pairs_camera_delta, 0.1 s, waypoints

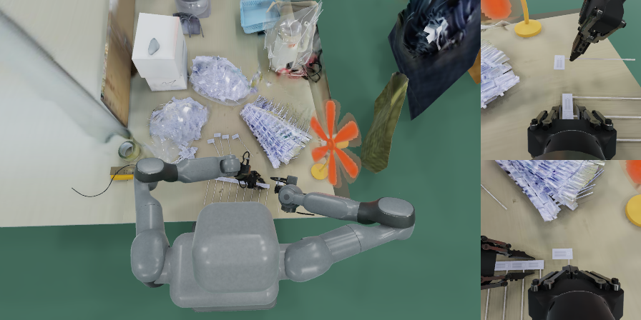R 208 142 1327, 2 -1 100, 98 18 -2, 1. L 122 135 1379, 62 37 69, -16 92 -35, 33. Camera 1346, 1 -36 -93

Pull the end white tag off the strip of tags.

R: position x=-16 y=-45 z=+10 rotation rx=+1.2 ry=-3.7 rz=+1.9 grip=-1 | L: position x=-4 y=-12 z=-17 rotation rx=+0.2 ry=+0.4 rz=-0.9 grip=+1
